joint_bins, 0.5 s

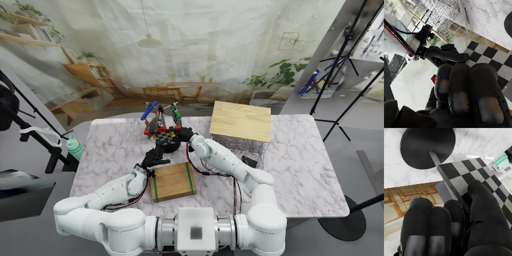R joints -42 -76 21 -66 -13 7 -2, 555 128 192, -8 92 -38, -100 -8 3, 5, tips 11 -133 188, 20 -139 178, 11 -119 114, 15 -111 103, 21 -115 96. L joints 54 -23 -6 -100 -3 -19 46, 430 143 231, 13 -97 -18, 99 11 11, 90, tips -76 97 199, -65 212 195, -11 118 119, -7 115 105, 2 117 92. Camera -119 -7 1290, 56 2 -83, -1 -100 -3

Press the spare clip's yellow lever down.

114 112 134 147 132 115 101 76 122 133 131 127 121 135 128 128 128 128 128 128 128 128 128 127 148 125 146 132 102 134 254 128 128 128 128 128 128 128 128 128 128 128 128 128 128 128
